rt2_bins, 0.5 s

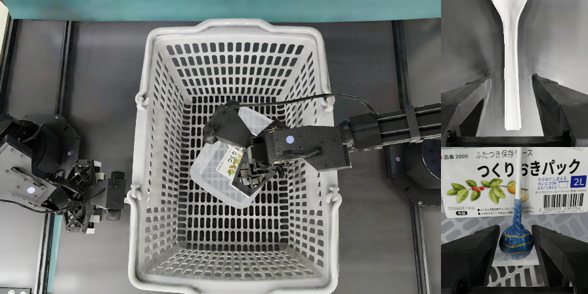R -27 -54 103, 8 10 -99, 84 -55 1, 23. L -106 294 18, 0 -15 -99, -100 -1 0, 35. Camera -161 -7 795, 24 4 -97, 3 -100 -3

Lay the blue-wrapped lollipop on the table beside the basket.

0 128 127 151 131 128 138 255 128 131 149 124 127 129 114
